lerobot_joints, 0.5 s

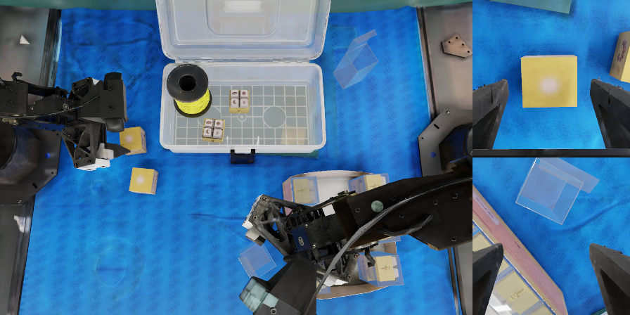R joints 21 7 11 6 56 -42, -168 -61 157, -17 23 -96, 51 85 11, 62. L joints 8 -26 64 0 29 0, 33 228 75, 5 -39 -92, -99 -13 0, 56. Camera -138 10 678, 20 0 -98, 1 -100 0
{"right_j1.pos": 20.5, "right_j2.pos": 7.1, "right_j3.pos": 10.9, "right_j4.pos": 6.3, "right_j5.pos": 56.0, "right_j6.pos": -42.5, "right_grip.pos": 99, "left_j1.pos": 7.7, "left_j2.pos": -26.1, "left_j3.pos": 64.1, "left_j4.pos": -0.4, "left_j5.pos": 29.1, "left_j6.pos": 0.4, "left_grip.pos": 89}

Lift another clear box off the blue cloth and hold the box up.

{"right_j1.pos": 21.9, "right_j2.pos": 8.8, "right_j3.pos": 13.5, "right_j4.pos": 7.1, "right_j5.pos": 42.4, "right_j6.pos": -14.6, "right_grip.pos": 100, "left_j1.pos": 7.7, "left_j2.pos": -26.1, "left_j3.pos": 64.1, "left_j4.pos": -0.4, "left_j5.pos": 29.1, "left_j6.pos": 0.4, "left_grip.pos": 89}
